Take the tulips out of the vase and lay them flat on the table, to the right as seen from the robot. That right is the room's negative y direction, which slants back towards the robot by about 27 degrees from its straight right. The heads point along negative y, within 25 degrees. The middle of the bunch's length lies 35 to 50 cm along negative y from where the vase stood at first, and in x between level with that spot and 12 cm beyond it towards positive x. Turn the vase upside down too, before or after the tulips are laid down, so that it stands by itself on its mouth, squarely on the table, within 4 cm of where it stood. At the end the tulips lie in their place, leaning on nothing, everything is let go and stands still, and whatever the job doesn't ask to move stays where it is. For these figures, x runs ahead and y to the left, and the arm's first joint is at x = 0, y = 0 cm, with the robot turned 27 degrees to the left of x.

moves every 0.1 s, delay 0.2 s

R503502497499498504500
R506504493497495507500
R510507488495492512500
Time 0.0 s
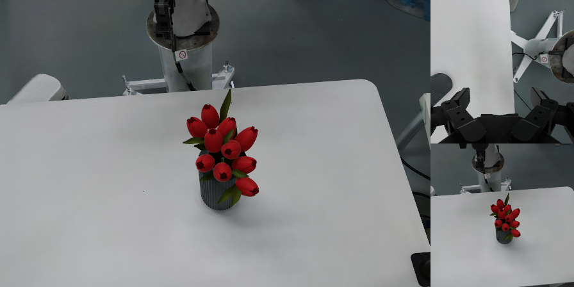C562 R478640398501600500498500600085e474560517

R513510485493490516500
R515514483492488520500
R517517482491487522500
R517518481490487522500
R517518480490486522500
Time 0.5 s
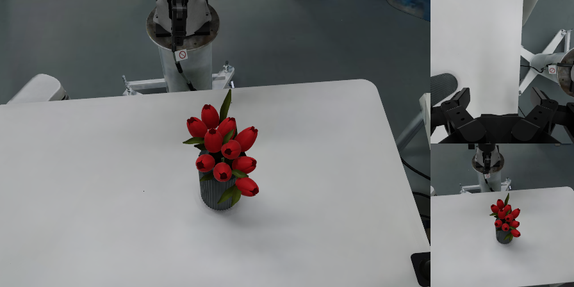C562 R482641393486599492486506599085e476559515

R517517480489486521500
R517517479489486521500
R516517479489486521500
R515517478489486520500
R514517478488486520500
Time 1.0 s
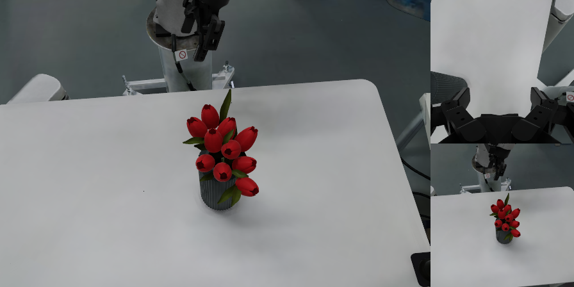C562 R490646385463589475465512593085e480558512

R513517477488486519500
R514518477488485519500
R514518477488485518500
R515518477488484518500
R515518477488484517500
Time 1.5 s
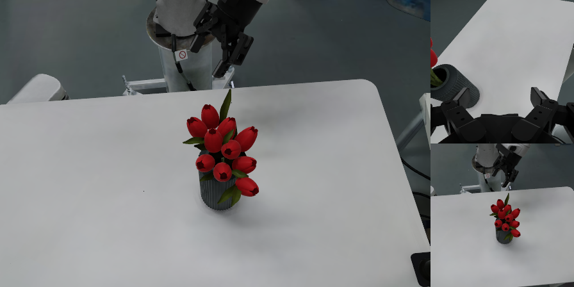C562 R496650377449572454445513582085e488557506

R516518476488484516500
R516518476488483515500
R518517474488483514500
R519517472488482513500
R520516471488482512500
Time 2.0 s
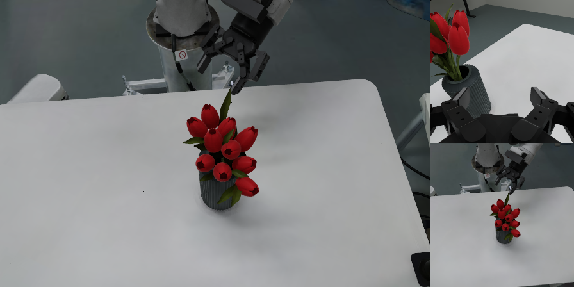C562 R501655368446550432426509566085e496556498

R519516470487482512500
R518515471488483510500e480492435
R517515473490484507500
R516514477492486504500
R512512483495491501500
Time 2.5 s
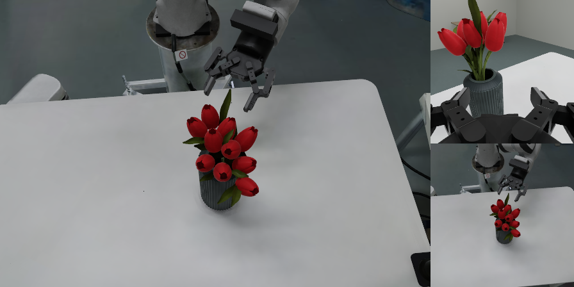C562 R507659359457528414411502545085e498555483

R510510486495492500500
R510508488495493501500
R509506489495493501500
R508507490496493501500
R507508491496493500500
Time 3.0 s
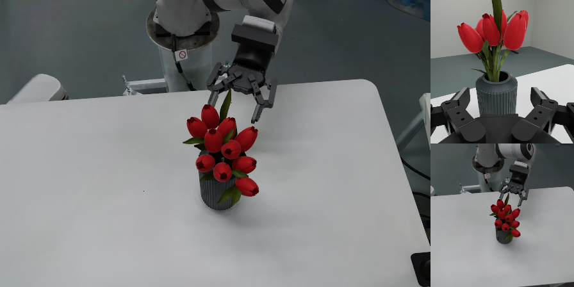C562 R510662353467519408406500534085e489554467

R506507491496493501500
R504507493497494500500
R502506496498496500500
R500505498
R499503500
